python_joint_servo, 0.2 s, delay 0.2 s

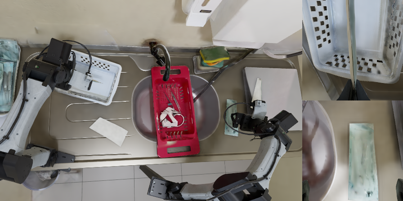R joints -33 109 92 -53 -18 -40, 398 -469 130, 44 9 -89, 18 -98 0, 94. L joints 1 87 79 -64 0 90, 331 280 166, 31 1 -95, -95 -2 -31, 4. Camera 134 49 979, 23 -12 -97, 27 -94 18
right.servo_j([-0.573, 1.911, 1.610, -0.923, -0.315, -0.696])
right.gripper.move(0.094)
left.servo_j([0.012, 1.519, 1.374, -1.116, -0.007, 1.562])
left.gripper.move(0.004)

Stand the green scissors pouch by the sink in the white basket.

right.servo_j([-0.603, 1.999, 1.696, -1.013, -0.278, -0.746])
right.gripper.move(0.095)
left.servo_j([0.011, 1.519, 1.380, -1.117, -0.010, 1.557])
left.gripper.move(0.000)
